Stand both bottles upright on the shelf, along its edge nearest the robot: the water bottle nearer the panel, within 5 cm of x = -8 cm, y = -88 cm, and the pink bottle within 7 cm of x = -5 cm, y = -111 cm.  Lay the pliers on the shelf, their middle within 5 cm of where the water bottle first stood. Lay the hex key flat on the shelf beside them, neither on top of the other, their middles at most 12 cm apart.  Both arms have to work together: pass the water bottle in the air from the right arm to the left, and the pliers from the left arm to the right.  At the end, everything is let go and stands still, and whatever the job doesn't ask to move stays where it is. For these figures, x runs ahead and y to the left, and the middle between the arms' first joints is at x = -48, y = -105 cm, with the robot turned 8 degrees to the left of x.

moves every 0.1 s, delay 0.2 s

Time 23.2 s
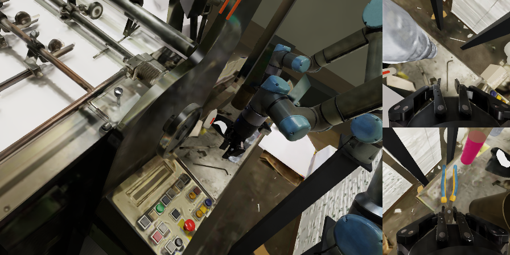C538 R669677552504594466401500487024 L599660425495600499513500401041

R499503500500500500515
R499501500500500500515
R499500500500500500515
R499500500500500500508
hold
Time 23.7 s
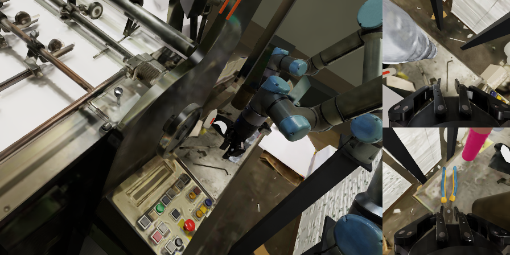C538 R669680552504594466401500487039 L599661425495600499513500401041

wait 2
R500493499 L499507500
R500486499 L498515500
R500467500 L498532499500500500495
R500454500 L497543499500500500495
R501439502500500500507 L497545498500500500495
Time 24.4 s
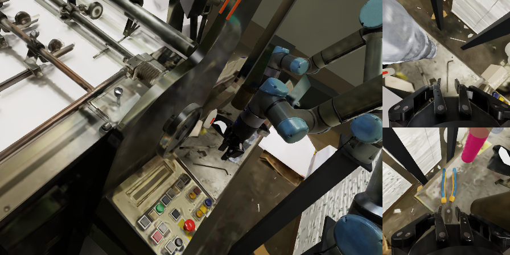C538 R669675552505594466401500487039 L599665425495600499513500401041

R503433504501500500507 L497539498
R509432513504500501518 L498524499
R515436520506500501512 L499514500
R524442530509500502521 L500504501500500500464
R529445536511500501511 L500502501500500500464
